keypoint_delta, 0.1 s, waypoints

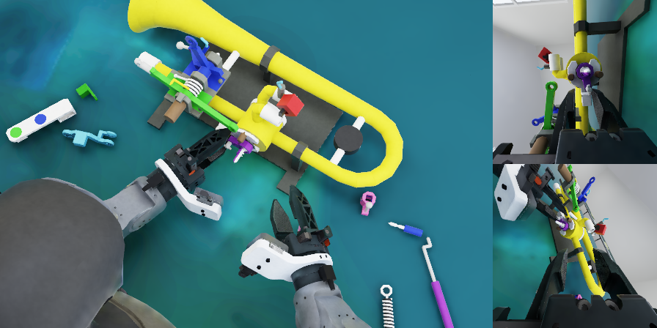R 53 835 268, -25 15 96, 54 -80 26, 36. L -28 876 377, 77 -1 64, 0 100 1, 22. Camera 949, 0 93 36, 100 0 0

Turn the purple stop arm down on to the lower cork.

R500500500498505499501497502 L498501502497496504497505504
